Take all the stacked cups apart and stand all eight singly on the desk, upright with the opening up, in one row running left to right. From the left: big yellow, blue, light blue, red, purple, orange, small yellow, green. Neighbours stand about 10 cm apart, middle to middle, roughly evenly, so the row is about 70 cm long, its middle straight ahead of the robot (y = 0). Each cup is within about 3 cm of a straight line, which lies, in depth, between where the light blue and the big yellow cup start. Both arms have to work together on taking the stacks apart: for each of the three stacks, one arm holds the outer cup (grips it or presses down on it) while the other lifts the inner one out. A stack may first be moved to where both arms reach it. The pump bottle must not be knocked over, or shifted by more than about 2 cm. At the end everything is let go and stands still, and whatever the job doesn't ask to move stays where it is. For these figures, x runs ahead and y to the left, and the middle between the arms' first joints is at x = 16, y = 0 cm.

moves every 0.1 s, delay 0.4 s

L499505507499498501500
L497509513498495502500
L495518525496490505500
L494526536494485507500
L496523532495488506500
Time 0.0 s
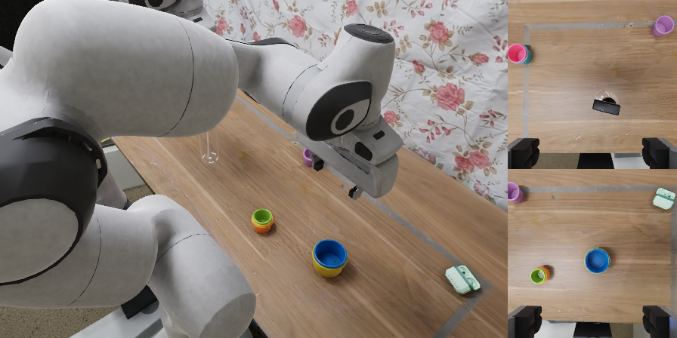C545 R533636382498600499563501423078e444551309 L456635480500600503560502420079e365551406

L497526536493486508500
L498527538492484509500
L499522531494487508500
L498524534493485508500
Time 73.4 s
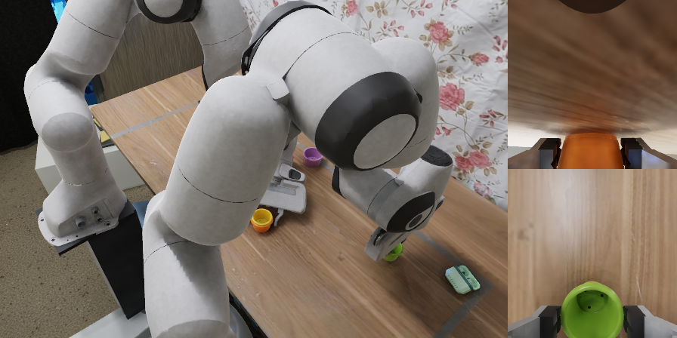C545 R576698387499600499578501563047e515559346 L501707411478557421596500473046e450575453

R508507504
R508507504
R507507503
R505505502
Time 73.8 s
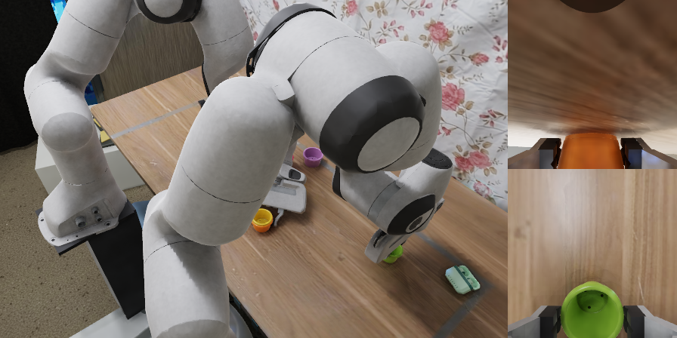C545 R576699387498600499577502563047e517560346 L501707411478557421596500473046e450575453

R503503501
hold
hold
hold
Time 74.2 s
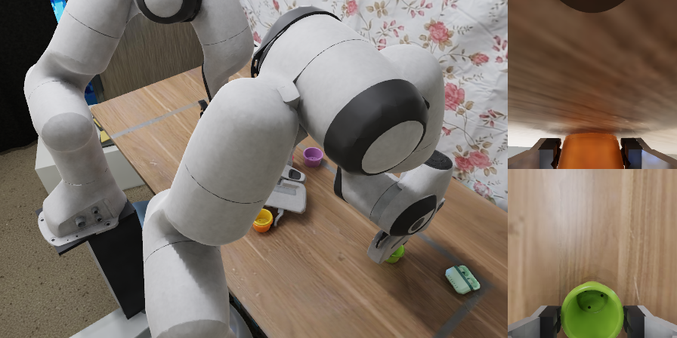C545 R578700387499600499576501565047e518561347 L501707411478557421596500473046e450575453

R498499499
R498499499
R498499499
R498499499
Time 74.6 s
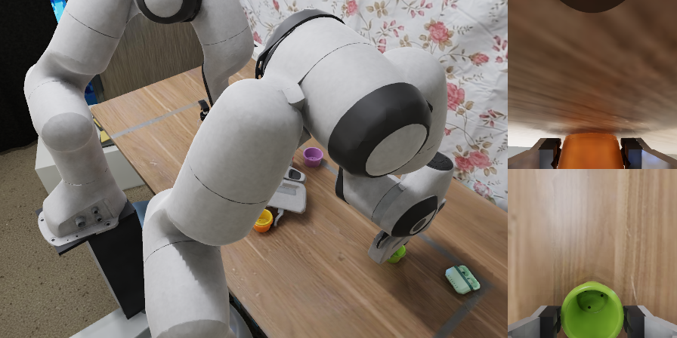C545 R579701388500600500577500564047e519562347 L501707411478557421596500473046e450575453

R498499499
R498499500
R498499500
R498499500
R498498500500500500530
R499498500500500500530
R499497500500500500520
R499497499
R499491499
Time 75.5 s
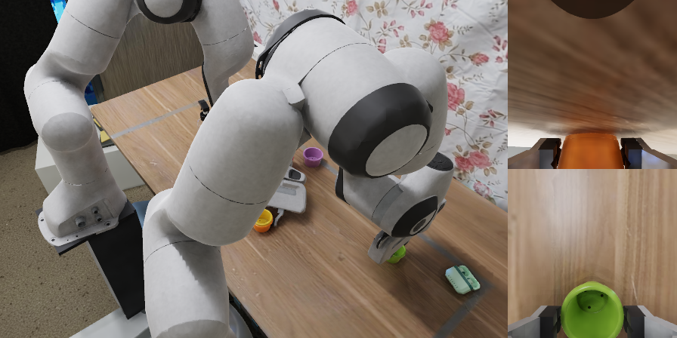C545 R579701388500600500577501563052e519562347 L501707411478557421596500473046e450575453

R499486499
R492478501
R484472503
R469473506499504501500
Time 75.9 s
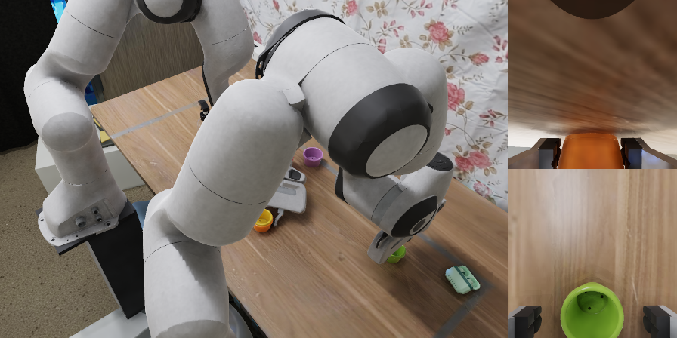C545 R579701388500600500577500564078e519561346 L501707411478557421596500473046e450575453

R458477508499509501500
R457482507499510501500
R453487508499512501500
R452490510500515501500
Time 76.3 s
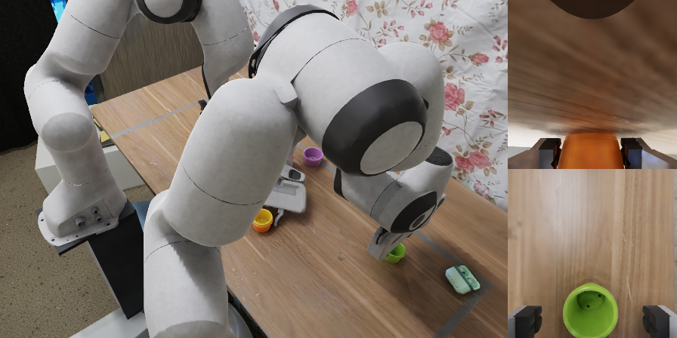C545 R578698389501600501577499564078e517560346 L501707411478557421596500473046e450575453

R457492510500514500500
R456493511500516500500
R455493511500518500500
R462493510501516500500
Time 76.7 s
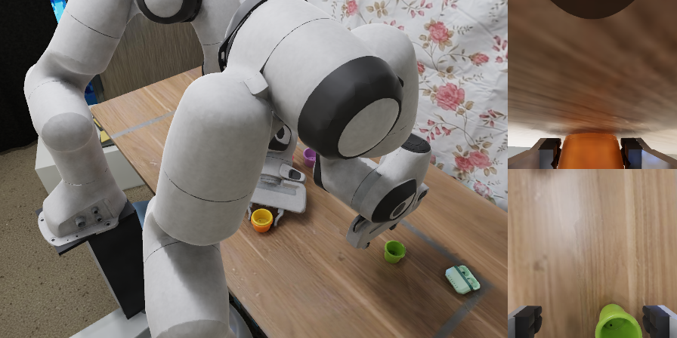C545 R566693392500600500582500557078e509555346 L501707411478557421596500473046e450575453

R460493510501517499500
R458493511501519499500
R465493508500516499500
R462493510500517500500
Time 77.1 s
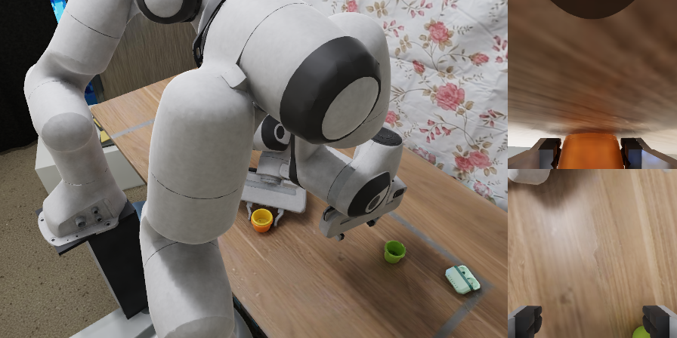C545 R553693396499600499590501544078e503552348 L501707411478557421596500473046e450575453

R460493511500518499500
R467494509501516499500
R463494510501517499500
R460494510501518500500
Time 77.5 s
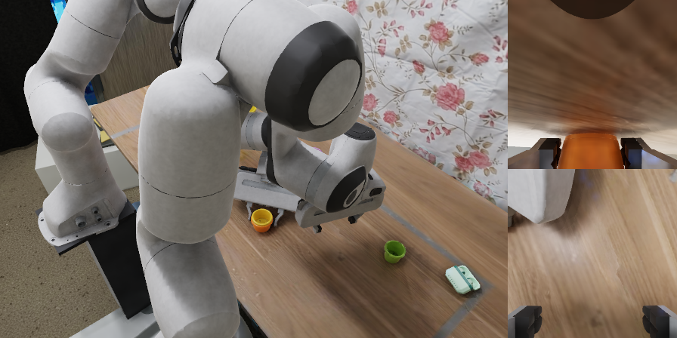C545 R543693399499600499595501531078e498551349 L501707411478557421596500473046e450575453

R466495508501516500500
R463494510501516500500
R460494510501518499500
R465495509500516499500
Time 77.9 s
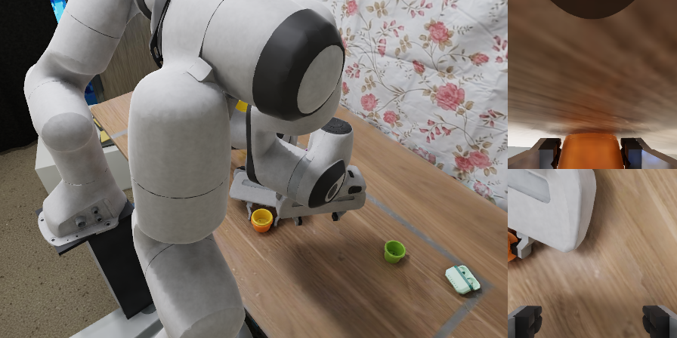C545 R532692402500600499599501513078e492549350 L501707411478557421596500473045e450575453

R461496510500515499500
R459498511501516499500
R463499510501514500500
R465503509501513500500
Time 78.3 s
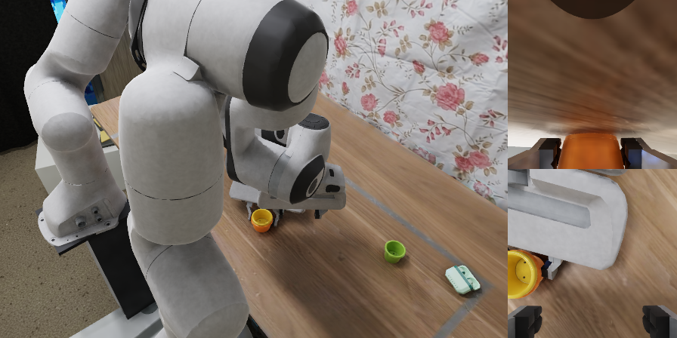C545 R521692405499600499600501498078e488548351 L501707411478557421596500473045e450575453

R471505508501511500500
R475507507500510500500
R483506505500506500500
R488511504500504500500
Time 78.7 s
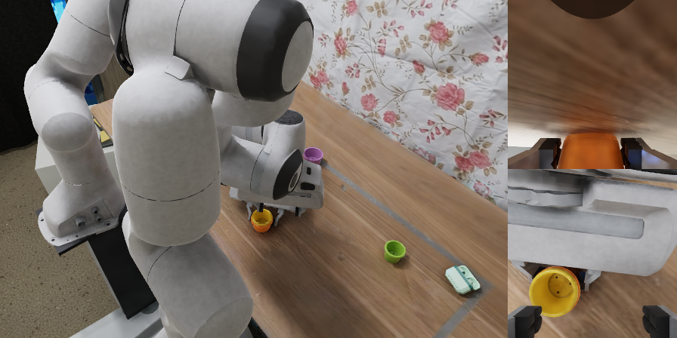C545 R509692409500600499599500484078e484547352 L501707411478557421596500473045e450575453

R493514503500503501500
R494516502500503501500
R496515502500503502500
R497514503
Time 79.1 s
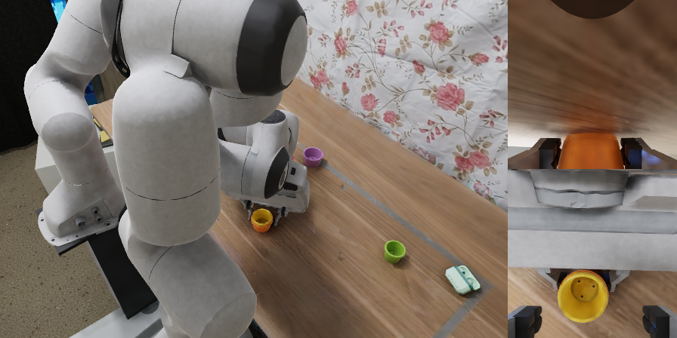C545 R502693410501600500597499476078e483548353 L501707411478557421596500473045e450575453

R499514504
R500512505
R501511506
R501511506
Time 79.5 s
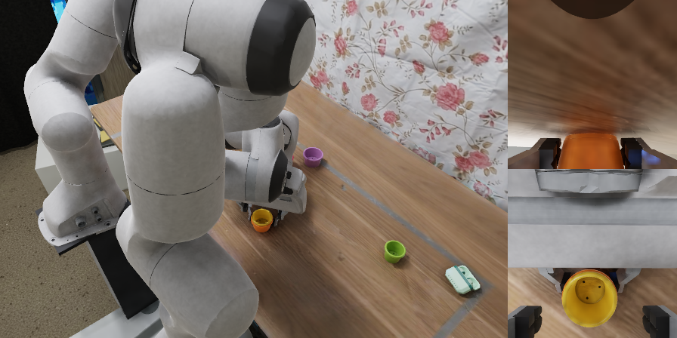C545 R501695410501600500597499474078e485549355 L501707411478557421596500473045e450575453

R502510506
R502509506
R502507506
R502506506
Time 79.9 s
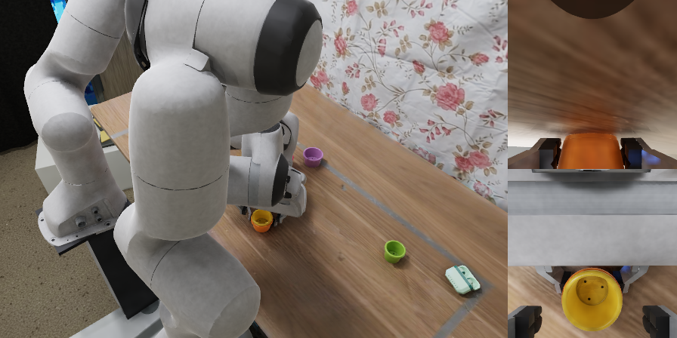C545 R500698410500600500596500473078e487550357 L501707411478557421596500473045e450575453

R502505506
R502505506
R502504505
R501504504
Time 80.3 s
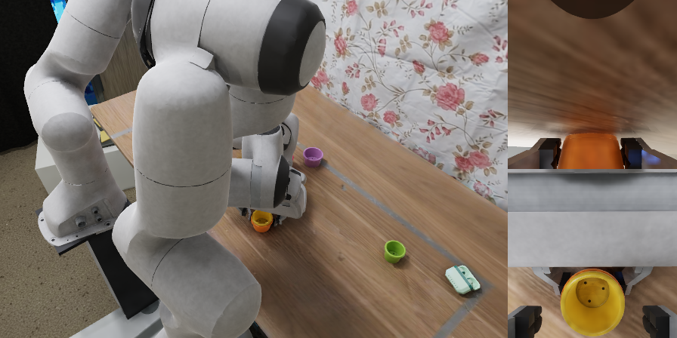C545 R500699410500600500596500473078e488551359 L501707411478557421596500473045e450575453

R501502502
hold
hold
hold
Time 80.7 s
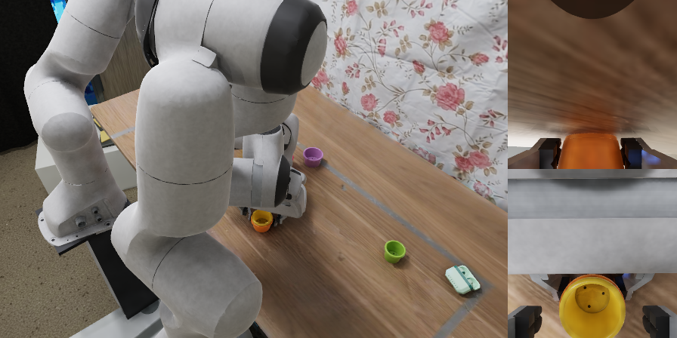C545 R500700411500600500596500473078e489551360 L501707411478557421596500473045e450575453

hold
hold
hold
hold
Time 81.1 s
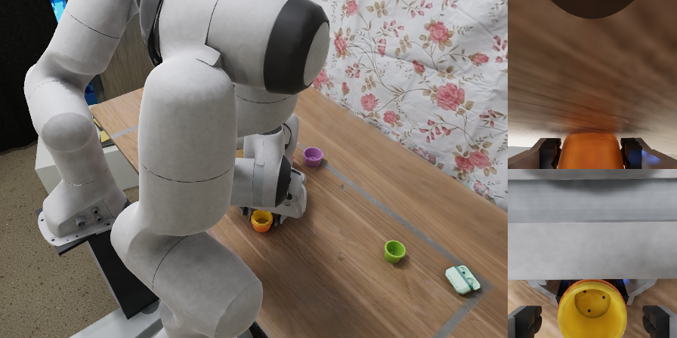C545 R501701411499600500596500473078e490552361 L501707411478557421596500473045e450575453

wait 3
R500499499500500500495
R500499499500500500495
R500499499500500500494
R500499499500500500494
R500499499500500500495
R500499499500500500494
R500499499500500500494
R500499499500500500494
